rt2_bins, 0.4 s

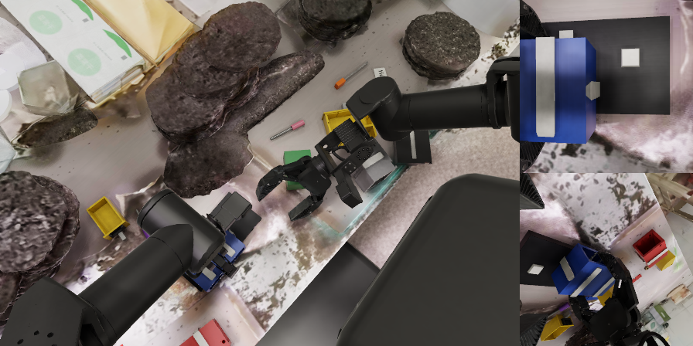R 299 -81 87, 15 86 -50, 66 29 69, 108. L 326 72 14, -2 -1 -100, -100 -8 2, 94. Camera 178 68 946, 22 -23 -95, -72 -69 0

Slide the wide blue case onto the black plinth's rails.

0 128 128 128 128 128 128 0 138 128 128 128 128 128 35
